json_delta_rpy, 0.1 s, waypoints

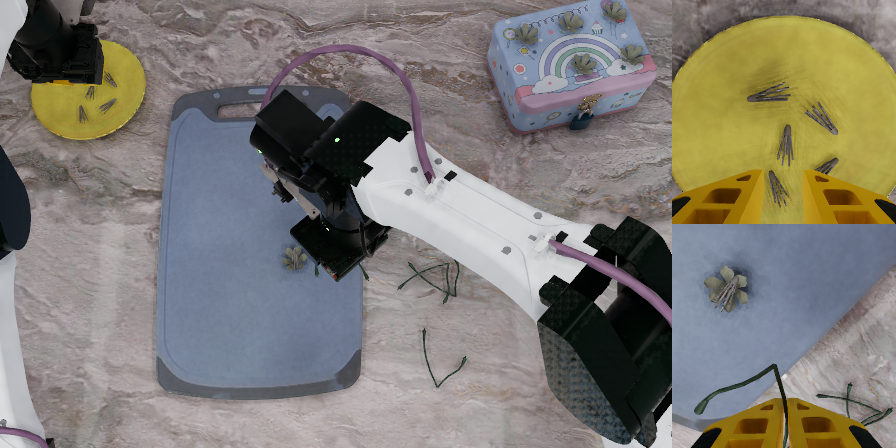R 274 -4 85, 2 3 -100, 67 -74 0, 2. L 516 335 48, 13 0 -99, -1 -100 0, 19. Camera -1 -10 871, 36 2 -93, 1 -100 -2

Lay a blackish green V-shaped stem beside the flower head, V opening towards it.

{"right": {"position": {"x": 25.2, "y": 14.8, "z": -4.6}, "rotation": {"roll": -1.2, "pitch": 1.4, "yaw": -20.4}, "grip": 0.00}, "left": {"position": {"x": 1.0, "y": 0.1, "z": 1.2}, "rotation": {"roll": 0.0, "pitch": -0.3, "yaw": 0.3}, "grip": 0.20}}
